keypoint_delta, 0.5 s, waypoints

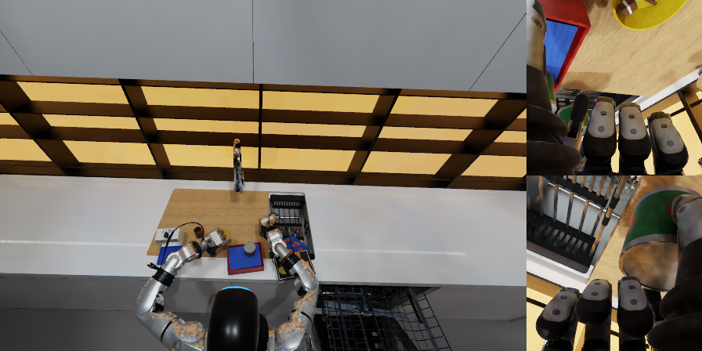R 38 868 510, -2 99 14, 24 14 -96, 53, tips -10 -63 143, -10 -130 145, 3 -82 91, 19 -84 92, 32 -91 84. L -155 846 411, 13 99 12, 71 -17 68, 65, tips -10 63 141, -9 144 141, 6 89 85, 19 95 85, 32 100 78. Camera 963, 2 71 71, 100 -3 0

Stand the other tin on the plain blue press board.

R492433448495499489496498522i500499500l500500500 L500500500503499503497501497t500501500i500499500r500500500
